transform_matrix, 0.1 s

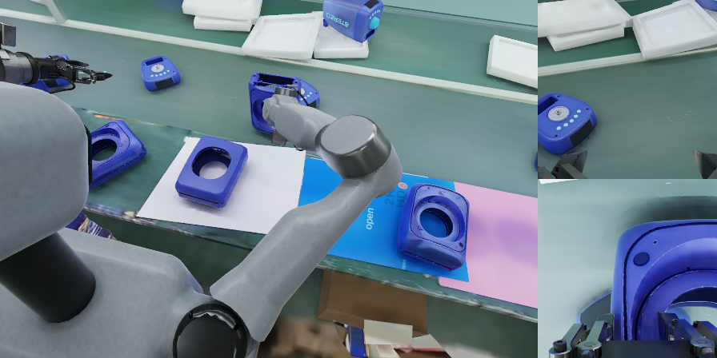R 746 -188 86, 70 -1 -71, 0 100 0, 34. L 541 333 325, 80 -20 -57, -25 -97 0, 88. Camera -21 -282 860, 52 12 -84, 24 -97 1
right matrix: -0.712 0.004 0.702 0.746 -0.001 1.000 -0.006 -0.188 -0.702 -0.004 -0.712 0.086; gripper: 0.034
left matrix: 0.554 -0.248 0.795 0.541 -0.141 -0.969 -0.204 0.333 0.821 0.001 -0.571 0.325; gripper: 0.088

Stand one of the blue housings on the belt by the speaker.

right matrix: -0.711 0.004 0.703 0.746 0.001 1.000 -0.004 -0.188 -0.703 -0.002 -0.711 0.082; gripper: 0.000
left matrix: 0.575 -0.248 0.780 0.535 -0.142 -0.969 -0.203 0.336 0.806 0.006 -0.592 0.322
